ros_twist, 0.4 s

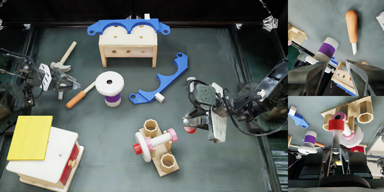R -134 -149 174, 15 70 -70, -99 11 -10, 11. L 51 194 96, 9 -77 -64, 77 46 -45, 38. Camera -500 -11 857, 55 -3 -84, -2 -100 2

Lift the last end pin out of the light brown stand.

right_twist: {linear: {x: 0.103, y: -0.063, z: -0.035}, angular: {x: -0.63, y: 0.00, z: 0.16}}
right_gripper: {position: 0.000}
left_twist: {linear: {x: 0.034, y: -0.049, z: 0.017}, angular: {x: -0.36, y: 0.59, z: -0.05}}
left_gripper: {position: 0.040}
